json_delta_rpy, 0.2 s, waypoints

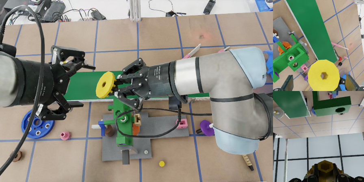R 374 56 398, 10 91 -40, -99 12 3, 25. L 361 109 439, 34 -43 -84, 77 -39 51, 88. Camera 179 -22 807, 41 3 -91, -2 -100 -5

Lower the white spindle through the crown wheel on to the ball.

{"right": {"position": {"x": -0.5, "y": -17.0, "z": -10.6}, "rotation": {"roll": -0.7, "pitch": 22.5, "yaw": -10.2}, "grip": 0.00}, "left": {"position": {"x": 9.9, "y": 29.3, "z": 1.6}, "rotation": {"roll": 0.2, "pitch": 0.1, "yaw": 0.7}, "grip": 0.54}}
